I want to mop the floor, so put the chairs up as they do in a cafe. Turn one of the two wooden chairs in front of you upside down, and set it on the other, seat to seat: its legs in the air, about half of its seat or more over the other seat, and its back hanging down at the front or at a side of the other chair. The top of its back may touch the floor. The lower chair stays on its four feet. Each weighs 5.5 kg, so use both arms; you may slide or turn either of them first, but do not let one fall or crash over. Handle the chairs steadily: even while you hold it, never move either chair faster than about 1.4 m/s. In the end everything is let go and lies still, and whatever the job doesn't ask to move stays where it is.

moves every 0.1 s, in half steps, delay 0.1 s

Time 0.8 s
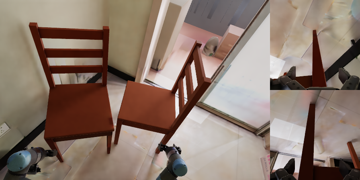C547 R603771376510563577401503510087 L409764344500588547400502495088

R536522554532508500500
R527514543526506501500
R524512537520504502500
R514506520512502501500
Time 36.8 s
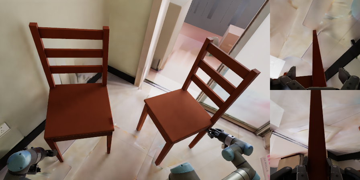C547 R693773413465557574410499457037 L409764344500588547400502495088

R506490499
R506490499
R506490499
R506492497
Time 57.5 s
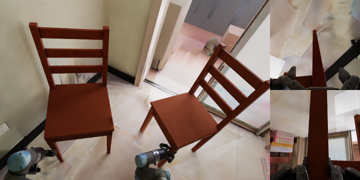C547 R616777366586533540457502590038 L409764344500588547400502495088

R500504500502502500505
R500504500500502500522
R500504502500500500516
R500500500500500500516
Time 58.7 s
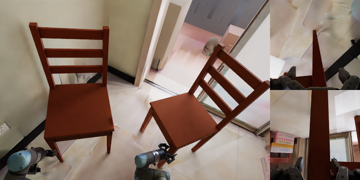C547 R616778365586533540457501590060 L409764344500588547400502495088

R498512500
R498508498
R498506500
hold
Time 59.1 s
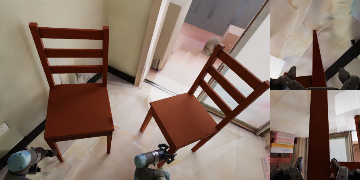C547 R616779365586532540458501591060 L409764344500588547400502495088

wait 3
R500518500
R500532500498500504500
R498568498497500508500
R498592498495500509500
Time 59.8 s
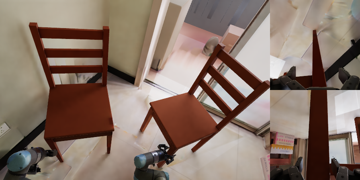C547 R616784365585535540458501591060 L409764344500588547400502495088

R498622496495502511500
R498632496495502511500
R498636496494502513500
R498636496495500511500
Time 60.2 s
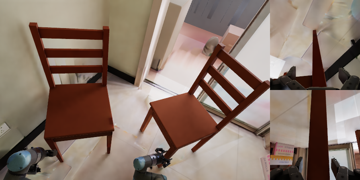C547 R615807365583542538458501591060 L409764344500588547400502495088

R500618498495500511492
R498606498495500509492
R500570498497502508485
R500548498498502504492
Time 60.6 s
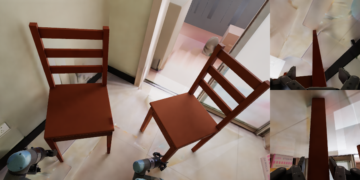C547 R615827365580548536458501591051 L409764344500588547400502495088

R502520498500502502489
R500510500
R500502498500500500493
hold
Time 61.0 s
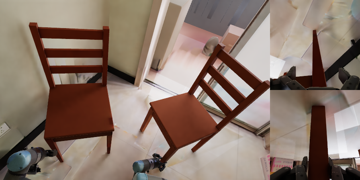C547 R615829364580549535459501591040 L409764344500588547400502495088

R500502500500500500493
hold
R502502498500500500493
R502502496500500500495
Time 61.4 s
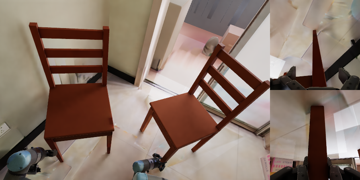C547 R615829365580549536459500591035 L409764344500588547400502495088

R502502496500500500495
R502502496498500500495
R502502496
R502502496
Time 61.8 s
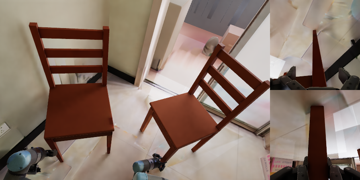C547 R615829365579549537458501591035 L409764344500588547400502495088

R502502496
R502502496
R502502496
R502502496
R502498496500502500464
R502496498
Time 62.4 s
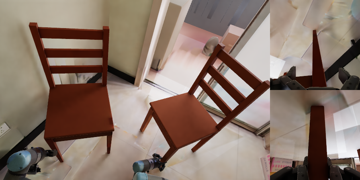C547 R615829365579549537458501591035 L409764344500588547400502495088

R504492498
R504488500
R506482503
R506478503500500500490
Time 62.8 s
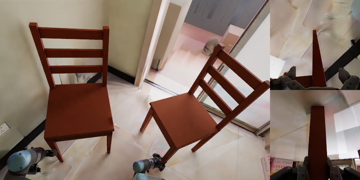C547 R615829365579550536458502591035 L409764344500588547400502495088

R508476505
R508478503500500502490
R508478503
R508478503500500502490
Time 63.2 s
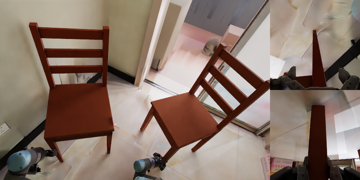C547 R616826365578551535458502591035 L409764344500588547400502495088

R508478505
R508478505500500502490
R508480503
R508482503
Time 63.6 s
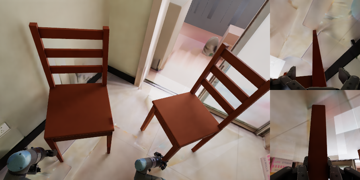C547 R616824365578553535458503591035 L409764344500588547400502495088

R508488501
R508490499
R510492499
R510492497502498500490
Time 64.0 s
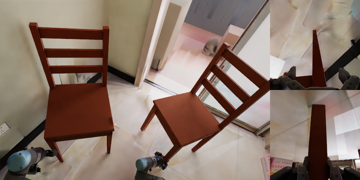C547 R617823365578553535458503591035 L409764344500588547400502495088

R515492496
R515494496502496500490
R519492494
R519492494502496498490
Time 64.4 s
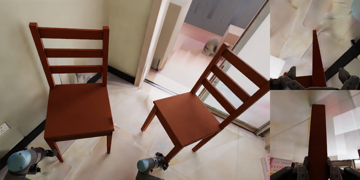C547 R619823364577553536456502590035 L409764344500588547400502495088

R519492494
R519492494502496498490
R519494494
R521494494502496500490
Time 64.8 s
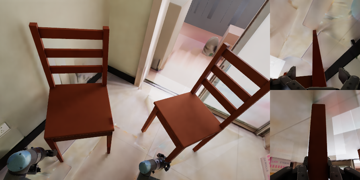C547 R622823363576553538454503589035 L409764344500588547400502495088

R519492496
R521492494502496500490
R519492496
R521492494502496498490
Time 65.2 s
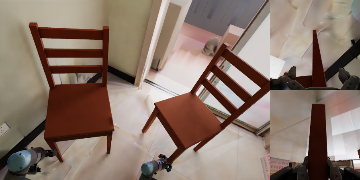C547 R626823362575553540452502588035 L409764344500588547400502495088

R519492496
R519492494502496498490
R519492494502496498490
R521492494
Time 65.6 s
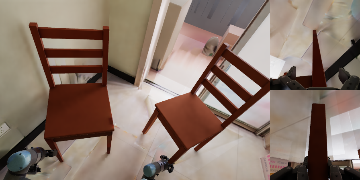C547 R628823361574553542450502586035 L409764344500588547400502495088

R521492496502496498490
R521492496
R519492496502496498490
R517492496
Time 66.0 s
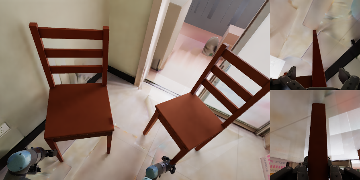C547 R632823360573553543448503585035 L409764344500588547400502495088

R512490497502496498490
R512492497
R512492497
R514492498
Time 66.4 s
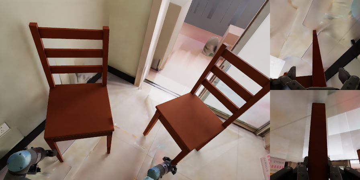C547 R633823360572553545446503584035 L409764344500588547400502495088

R510492499
R510492499502498498490
R508492499
R510492499
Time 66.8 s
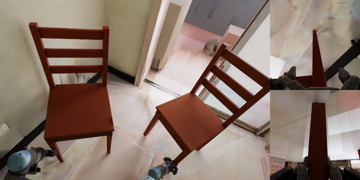C547 R635823359572553545445503584035 L409764344500588547400502495088

R510492499502498498490
R510490499
R508492499
R506490501
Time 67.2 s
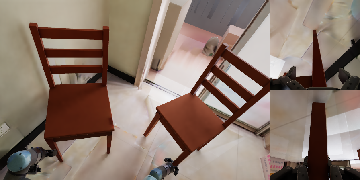C547 R636823359571553546445503583035 L409764344500588547400502495088

R508492499
R508492499502498500490
R508492499
R508492499
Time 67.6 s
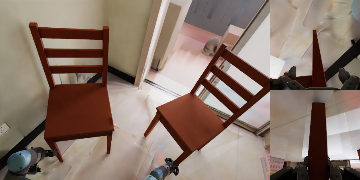C547 R637823358570553547444502583035 L409764344500588547400502495088

R506492499
R508492499
R508492501
R508492499
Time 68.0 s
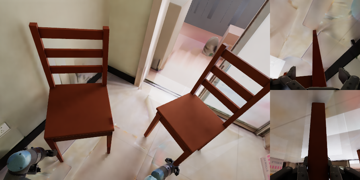C547 R638823358570554547444502583035 L409764344500588547400502495088

R506492501502498498490
R506492501
R506492501
R504490500
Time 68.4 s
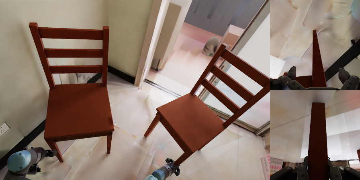C547 R638823358570554547443502582035 L409764344500588547400502495088

R502490500
R502490502
R502492500
R502492500
R502492500
R502492502
R502492502
R502492502
R502492502
R502492502
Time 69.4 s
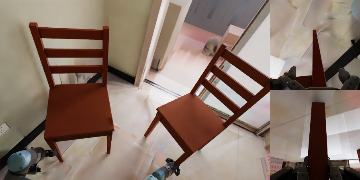C547 R638823358570553548443502582035 L409764344500588547400502495088

R502494502
hold
hold
hold
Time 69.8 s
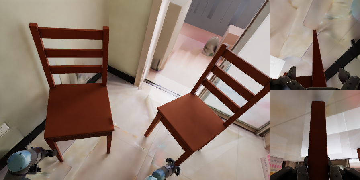C547 R639822358570553548443502582035 L409764344500588547400502495088

R504500500
R506500499
R512498497500498498490
R517500496
R521500494500496500490
R523504493500496502490
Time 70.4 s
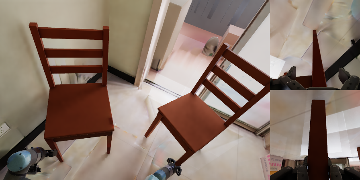C547 R641821358570551549442502581035 L409764344500588547400502495088

R523502493500494502490
R523502495500494500490
R525500495
R525502495498496500490
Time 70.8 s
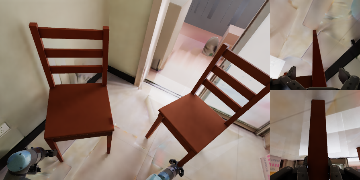C547 R646821357569551552439502579035 L409764344500588547400502495088

R525502495498494500490
R525502495500494500490
R525500495500494500490
R525500495500496502490
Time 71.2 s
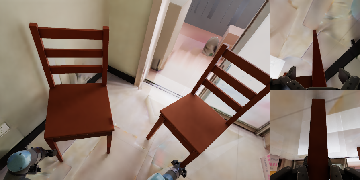C547 R650821356567551554437502577036 L409764344500588547400502495088

R525502495498494502490
R527500497
R527500497500494500490
R527500497500494500490
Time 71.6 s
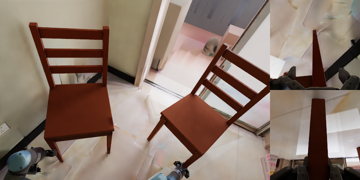C547 R654820355565552555435502576036 L409764344500588547400502495088

R525502497500494502490
R525502497498494502490
R525502497
R524500499500494500490
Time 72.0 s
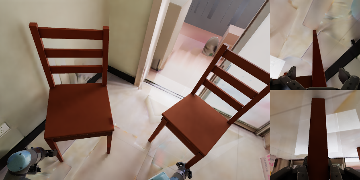C547 R659820355563552557432502573036 L409764344500588547400502495088

R524500499500494500490
R526502499500494500490
R526502499500494502490
R526502499
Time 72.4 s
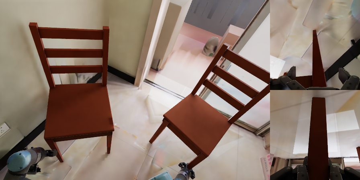C547 R663820354561552560430502571036 L409764344500588547400502495088

R524502499500494502490
R524500499500494500490
R524502499500492500490
R526502499500494502490
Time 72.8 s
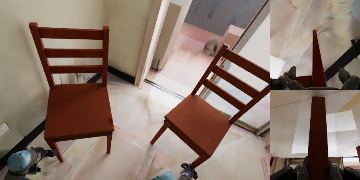C547 R668820354559552562427502568036 L409764344500588547400502495088

R526502501498494502490
R526502501
R524502501500494502490
R524502501500494502490
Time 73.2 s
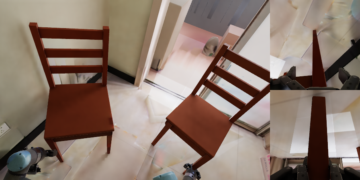C547 R672819354557552563425502566036 L409764344500588547400502495088

R524502501500492502490
R524502501500494500490
R524502501500494502490
R522504500
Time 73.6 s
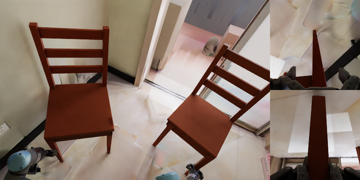C547 R677819354555552565423502563036 L409764344500588547400502495088

R516502502500496502490
R514502502
R514502502500494500490
R516502502
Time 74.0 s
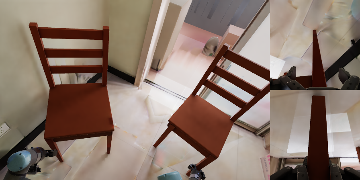C547 R680819354553553566421502562036 L409764344500588547400502495088

R510504501
R510504501
R508504501500498502490
R510502501
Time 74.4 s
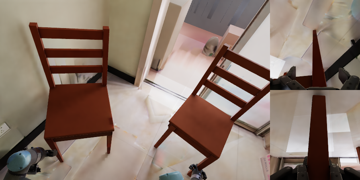C547 R682819354553553567421503561036 L409764344500588547400502495088

R510502501500496502490
R508502501
R508504501
R506504501502498502490
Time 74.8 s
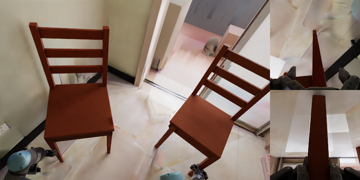C547 R683819354552553567420502560036 L409764344500588547400502495088

R508504501
R506504501
R506504501500498502490
R504504500
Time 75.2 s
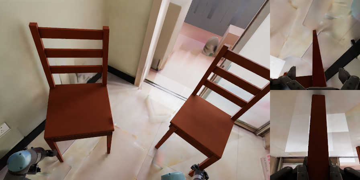C547 R685819354551552568419502559036 L409764344500588547400502495088

R504504500
R504504502
R506504503500498500490
R506504503
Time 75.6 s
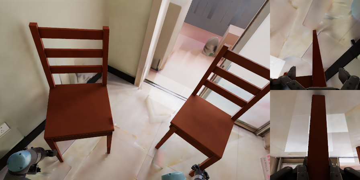C547 R686819355551553568419502559036 L409764344500588547400502495088

R504504500
R504502502500496502490
R504502502
hold
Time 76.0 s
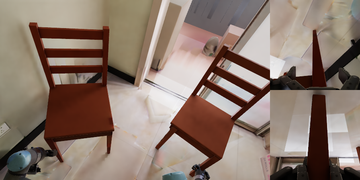C547 R687819355550553569418503557036 L409764344500588547400502495088

hold
R498502502
R498502502
R498502500
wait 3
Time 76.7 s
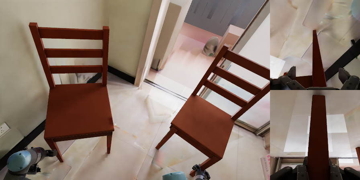C547 R687819355549553569418502557036 L409764344500588547400502495088

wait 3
R504500500
R508498501
R514498504
R518498504502498500490
R524500503502496500490
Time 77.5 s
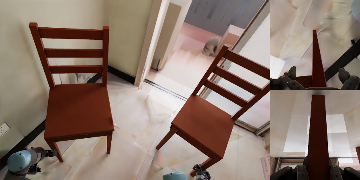C547 R689819355549553569418502557036 L409764344500588547400502495088

R526500503502494500490
R530500503500494500490
R530498505
R530498505500496500490
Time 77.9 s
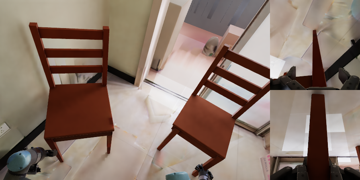C547 R693818355546552571416501554036 L409764344500588547400502495088

R530500505500496500490
R528502505500494502490
R527500507500494502490
R527500507500494502490
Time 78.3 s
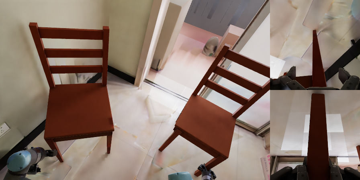C547 R698818356544553573414501551036 L409764344500588547400502495088

R529500507500494500490
R527500507500494500490
R527500507500494500490
R527500507500494500490
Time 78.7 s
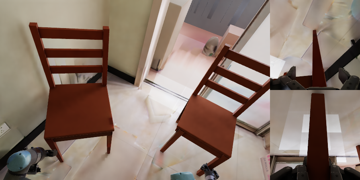C547 R703817357542553574413501548036 L409764344500588547400502495088

R527500507500492500490
R527502507500492500490
R527500509500494502490
R527500509500494502490
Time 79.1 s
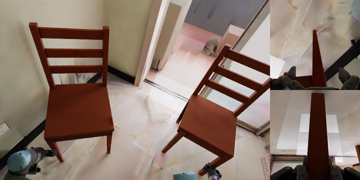C547 R708817358538553576411501545036 L409764344500588547400502495088

R527500509500494502490
R527502509500492500490
R527502511500494500490
R527500511500494500490
